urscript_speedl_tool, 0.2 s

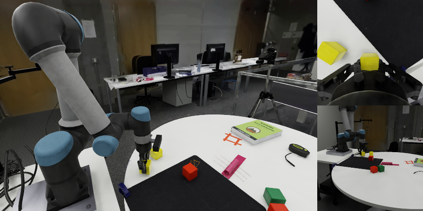R -81 552 578, 0 100 0, -18 0 -98, 47. Camera 588, -1 38 93, 100 3 0

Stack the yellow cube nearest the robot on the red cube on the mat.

speedl(in_tool([0.194, 0.000, -0.148, 0.02, 0.00, -0.69]), a=5)
rq_move(235)
